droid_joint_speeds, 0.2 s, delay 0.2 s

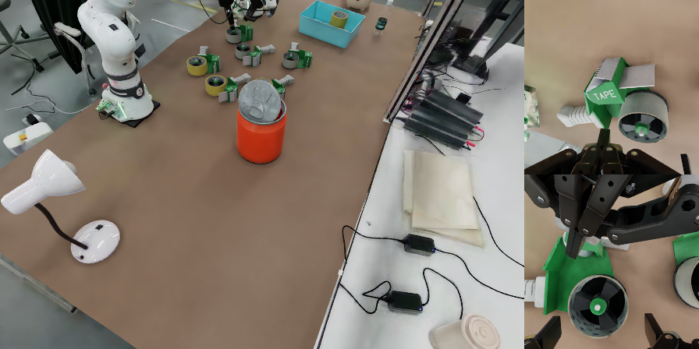R joints 68 37 21 -99 -34 140 70, 60 177 91, 17 16 -97, 63 -77 -2, 88. L joints -14 -7 -40 -153 -30 118 -46, 110 242 118, -53 7 -84, 21 -95 -21, 0. Camera 850 -1141 863, -22 54 -81, 89 45 6

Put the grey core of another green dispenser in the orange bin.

[0.05, 0.03, -0.04, 0.05, -0.05, -0.01, 0.01, 0.00, 0.02, 0.02, 0.02, 0.00, 0.02, -0.03, 0.04, 1.00]
